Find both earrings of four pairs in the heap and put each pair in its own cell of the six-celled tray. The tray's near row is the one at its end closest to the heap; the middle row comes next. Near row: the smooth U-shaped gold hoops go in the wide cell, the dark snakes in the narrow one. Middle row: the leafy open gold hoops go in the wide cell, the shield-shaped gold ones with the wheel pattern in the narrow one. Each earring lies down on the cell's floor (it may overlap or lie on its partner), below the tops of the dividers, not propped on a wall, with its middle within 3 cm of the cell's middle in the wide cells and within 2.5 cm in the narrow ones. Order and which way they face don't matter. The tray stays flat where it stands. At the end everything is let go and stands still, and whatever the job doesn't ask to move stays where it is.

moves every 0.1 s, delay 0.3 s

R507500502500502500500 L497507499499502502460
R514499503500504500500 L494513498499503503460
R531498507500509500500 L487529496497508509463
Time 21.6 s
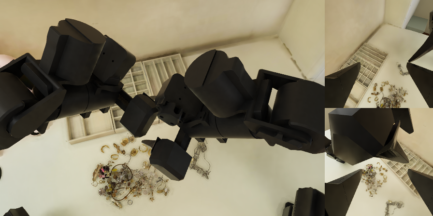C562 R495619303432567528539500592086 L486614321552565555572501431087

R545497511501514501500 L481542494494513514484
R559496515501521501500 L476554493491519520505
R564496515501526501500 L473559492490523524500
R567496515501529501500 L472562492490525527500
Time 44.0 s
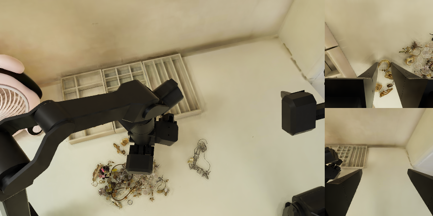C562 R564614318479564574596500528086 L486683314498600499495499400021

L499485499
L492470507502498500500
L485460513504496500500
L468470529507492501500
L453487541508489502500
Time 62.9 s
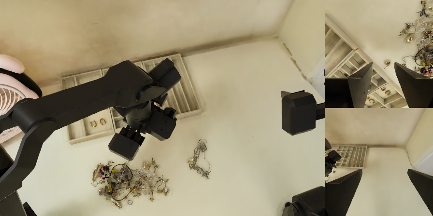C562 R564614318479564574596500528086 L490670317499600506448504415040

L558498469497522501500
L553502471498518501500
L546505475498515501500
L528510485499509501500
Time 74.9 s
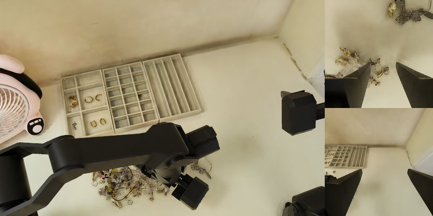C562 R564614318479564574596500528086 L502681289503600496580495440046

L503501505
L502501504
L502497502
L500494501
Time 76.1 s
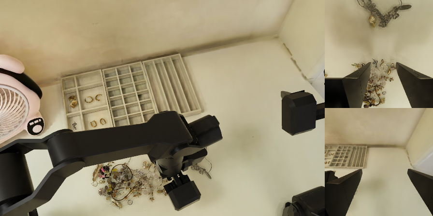C562 R564614318479564574596500528086 L502677293501600496536496407047

L494498504503548501500
L493498503503545501500
L495499502502525501500
L498500501501508500500
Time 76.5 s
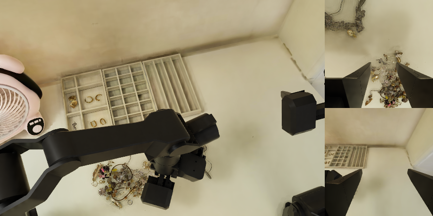C562 R564614318479564574596500528086 L499676294498600499457498410047

hold
hold
hold
hold
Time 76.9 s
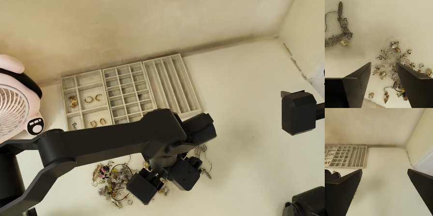C562 R564614318479564574596500528086 L498676295498600500439499421047

L500506500
L500513499
L500516499
L500515499
L500512500
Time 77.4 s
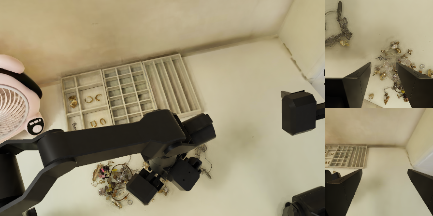C562 R564614318479564574596500528086 L498677295498600500439499421047

L500508500
L500504500
hold
hold
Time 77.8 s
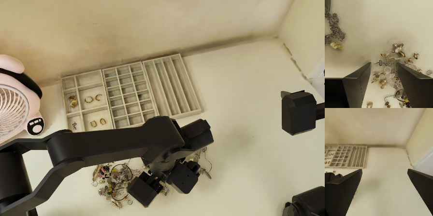C562 R564614318479564574596500528086 L498683295498600500439499421047

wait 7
L500501500500500500495
L500501500500500500495
L500501500500500500492
L500501499499500500492
L500501500500500500492
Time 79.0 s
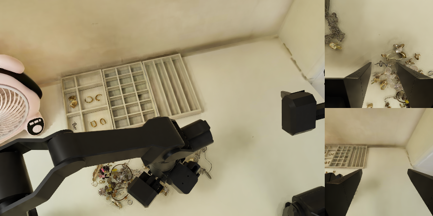C562 R564614318479564574596500528086 L498683295499600501439500421038

L499501499500500501492
L499501499500501501495
L499501500499500501495
L500500500499500500492
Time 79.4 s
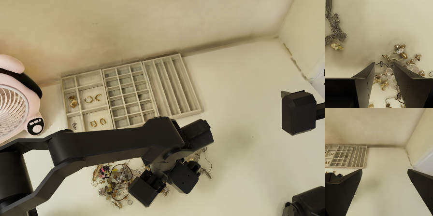C562 R564614318479564574596500528086 L498683295499600501439500421032

L500500500500500500495
L499501499500500500495
L499500500500500500495
L499500500500500501506
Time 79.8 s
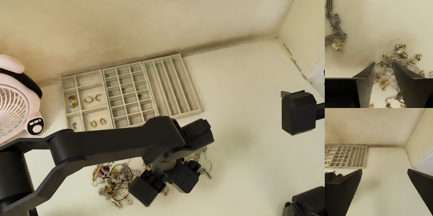C562 R564614318479564574596500528086 L498683295499600500439500421030

hold
hold
hold
hold
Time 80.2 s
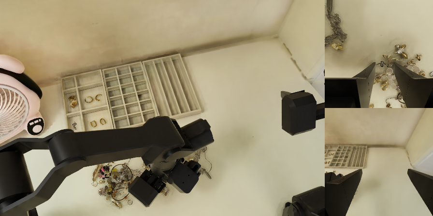C562 R564614318479564574596500528086 L498683295499600500439500421030

L500493500500500500508
L500486499
L493471504500496499500
L486460509501492499500
L466470522501484499500
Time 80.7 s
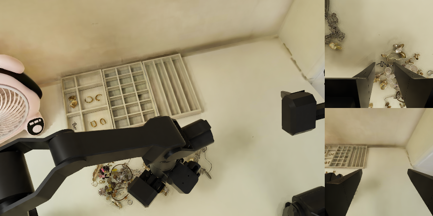C562 R564614318479564574596500528086 L497681294497600499439497421031

L448486531501478500500
L439496537500473500500
L440497536500472499500
L440497536501471499500
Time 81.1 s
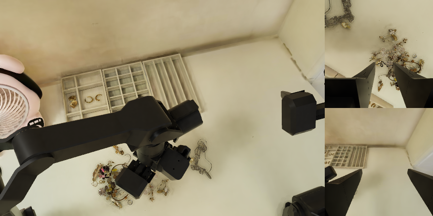C562 R564614318479564574596500528086 L485670302498600499456498410031

L440496536501470500500
L440496536501472500500
L440496536501474500500
L450508530501480500500
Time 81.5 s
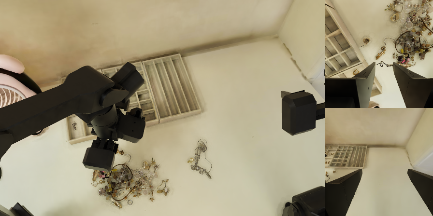C562 R564614318479564574596500528086 L461669316498600498494498400031

L461520524501486500500
L481525513501493500500
L493523506
L501516502
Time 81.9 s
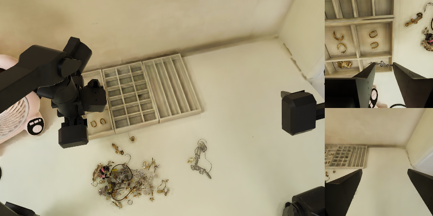C562 R564614318479564574596500528086 L441673327499600498524498403031

L501510502
L500504502
hold
L500498502
